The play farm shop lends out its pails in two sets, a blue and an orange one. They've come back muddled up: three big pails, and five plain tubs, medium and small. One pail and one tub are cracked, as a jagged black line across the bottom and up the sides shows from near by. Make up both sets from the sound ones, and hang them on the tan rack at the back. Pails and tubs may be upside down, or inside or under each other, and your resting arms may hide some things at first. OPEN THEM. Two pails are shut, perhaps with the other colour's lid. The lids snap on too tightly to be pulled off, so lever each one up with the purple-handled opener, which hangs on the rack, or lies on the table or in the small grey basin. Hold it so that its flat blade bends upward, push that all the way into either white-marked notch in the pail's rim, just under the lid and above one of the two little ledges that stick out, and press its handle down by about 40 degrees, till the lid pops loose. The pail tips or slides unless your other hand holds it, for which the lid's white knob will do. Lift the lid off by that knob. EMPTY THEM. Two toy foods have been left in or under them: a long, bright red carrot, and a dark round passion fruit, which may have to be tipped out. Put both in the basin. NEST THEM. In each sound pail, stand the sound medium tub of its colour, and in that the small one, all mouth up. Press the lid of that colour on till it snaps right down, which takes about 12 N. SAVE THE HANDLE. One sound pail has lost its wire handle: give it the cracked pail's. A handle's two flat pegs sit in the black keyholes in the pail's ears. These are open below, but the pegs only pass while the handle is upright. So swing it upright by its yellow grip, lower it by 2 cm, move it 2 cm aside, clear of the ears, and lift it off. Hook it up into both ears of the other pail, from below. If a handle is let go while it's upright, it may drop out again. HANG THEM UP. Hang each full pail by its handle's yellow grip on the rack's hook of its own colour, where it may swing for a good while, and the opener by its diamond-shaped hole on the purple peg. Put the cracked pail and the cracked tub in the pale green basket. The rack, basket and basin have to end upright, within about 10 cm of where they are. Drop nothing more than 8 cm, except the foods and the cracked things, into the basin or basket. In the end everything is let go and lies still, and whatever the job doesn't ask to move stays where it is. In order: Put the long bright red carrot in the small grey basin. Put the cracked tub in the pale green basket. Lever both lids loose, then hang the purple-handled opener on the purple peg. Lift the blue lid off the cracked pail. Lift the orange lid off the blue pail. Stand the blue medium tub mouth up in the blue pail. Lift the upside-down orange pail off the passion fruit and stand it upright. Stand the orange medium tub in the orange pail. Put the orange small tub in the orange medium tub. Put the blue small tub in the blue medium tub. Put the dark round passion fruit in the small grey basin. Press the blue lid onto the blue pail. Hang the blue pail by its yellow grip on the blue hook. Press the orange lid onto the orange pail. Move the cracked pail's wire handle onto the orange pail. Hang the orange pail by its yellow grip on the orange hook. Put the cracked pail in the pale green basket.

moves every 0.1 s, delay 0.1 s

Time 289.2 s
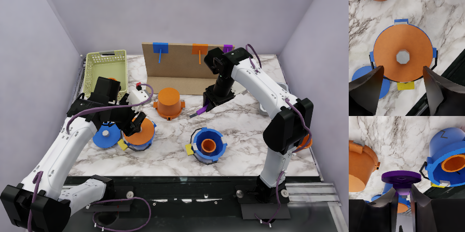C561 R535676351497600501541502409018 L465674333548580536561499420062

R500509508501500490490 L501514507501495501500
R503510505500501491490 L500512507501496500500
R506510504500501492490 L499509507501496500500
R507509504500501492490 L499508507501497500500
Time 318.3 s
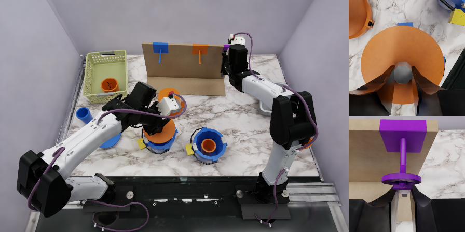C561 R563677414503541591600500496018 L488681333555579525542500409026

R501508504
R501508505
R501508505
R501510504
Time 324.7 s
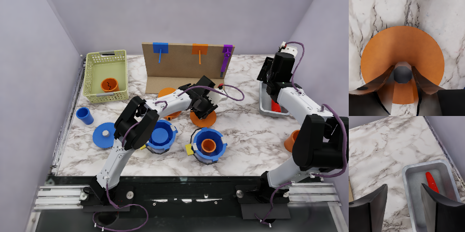C561 R608673393535543583592500461052 L539711363553582522541498409026

hold
hold
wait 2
L499500500500499500525
L499500501500499500525
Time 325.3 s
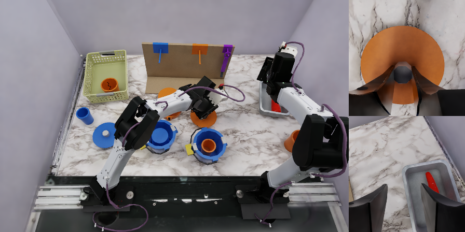C561 R608673393535543583592500461052 L539711364553582523541499409026

L499500500500499500524
hold
L500498500
L500498500
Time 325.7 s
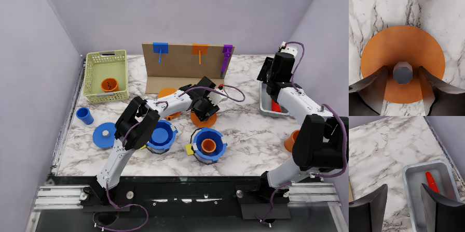C561 R608673393535543583592500461052 L539712364552582524542499409050

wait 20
L499493499
L499488499
L499478499
L500468499
L497451499499497501531
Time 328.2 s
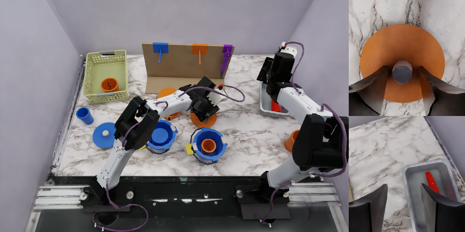C561 R608673393535543583592500461052 L538712363551583522542498409050

L496434500499494501531
L481427491498489503523
L464428481497485505500
L453445473496484507500
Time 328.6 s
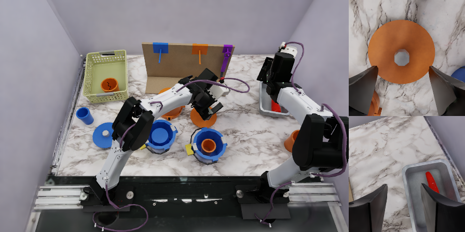C561 R608673393535543583592500461052 L535696361548585523548497413080

L451463472495485508500
L451482473494485509500
L463496481494489508500
L463499481495489508500
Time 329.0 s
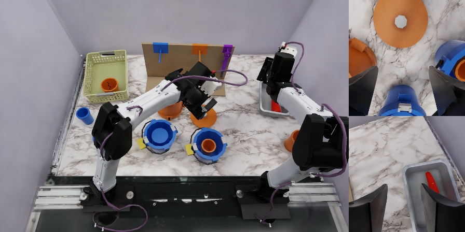C561 R608673393535543583592500461052 L522685352540588525559496419080

L462495482496489507500
L456492479496487507500
L465489485498489505500
L465490485498489505500
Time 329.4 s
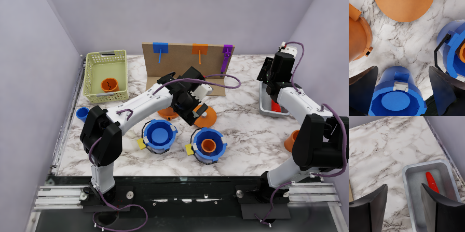C561 R608673393535543583592500461052 L512684345533591524566496425080

L463494484498489506500
L456498479496488508500
L463497484497490507500
L466496485497490506500
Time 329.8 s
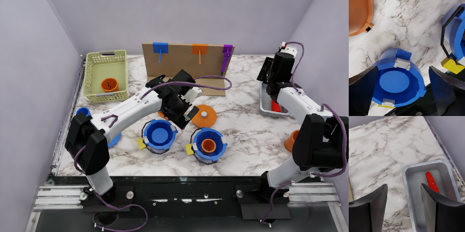C561 R608673393535543583592500461052 L502682339527593524573496431080

L469498486497490506500
L468501485497490506500
L470500486497491506500
L474499490498492505500
